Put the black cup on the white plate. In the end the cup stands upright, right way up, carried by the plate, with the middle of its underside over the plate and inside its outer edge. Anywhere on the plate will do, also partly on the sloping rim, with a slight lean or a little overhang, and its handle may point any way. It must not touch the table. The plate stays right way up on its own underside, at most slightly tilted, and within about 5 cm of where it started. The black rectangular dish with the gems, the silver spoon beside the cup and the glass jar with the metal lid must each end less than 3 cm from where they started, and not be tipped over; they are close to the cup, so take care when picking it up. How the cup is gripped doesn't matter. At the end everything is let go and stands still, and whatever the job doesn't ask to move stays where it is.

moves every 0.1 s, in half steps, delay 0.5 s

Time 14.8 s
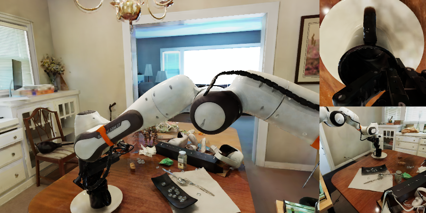C512 R427633422494600506442502419009e538532376

R489510506
R492508503
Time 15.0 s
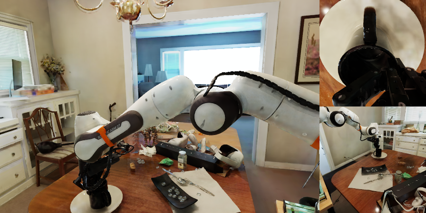C512 R427633422493600507442501419009e538532376

R495504502
R496500498
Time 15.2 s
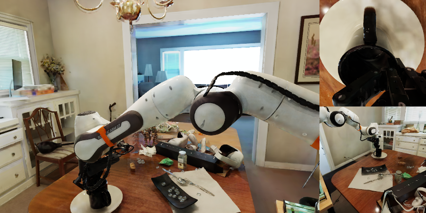C512 R426633422493599507442501419009e538532376

R498500495
R499500493
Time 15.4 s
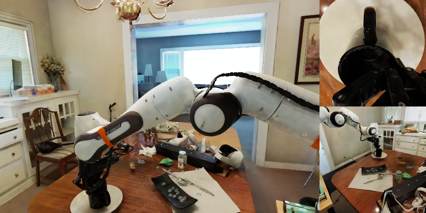C512 R426634423492599507442501419009e538533376

R499500493
R500500496
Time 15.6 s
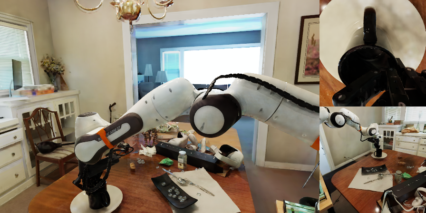C512 R425634423491599507442501419009e538534376

hold
hold
